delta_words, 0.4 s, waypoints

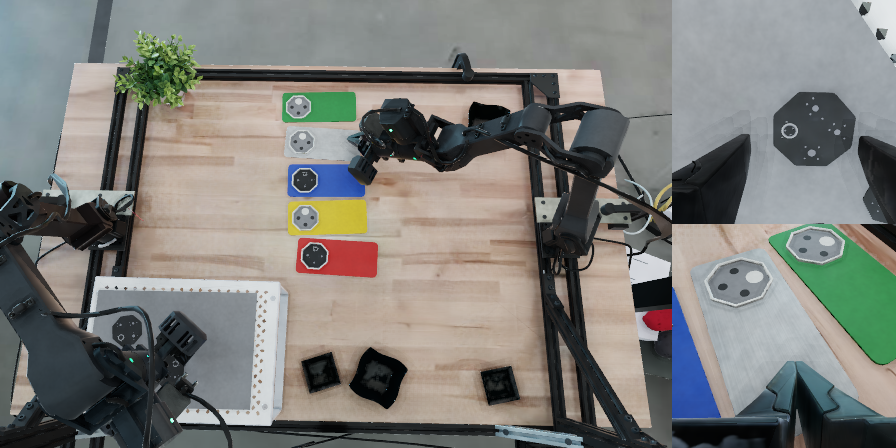R 32 905 422, -70 62 36, 46 1 89, 0. L -271 748 -37, 0 100 -1, -66 0 -75, 56. Camera 938, -1 97 25, 100 1 0

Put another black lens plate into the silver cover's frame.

L left 5 down 6 near 6 cw 3 open 1
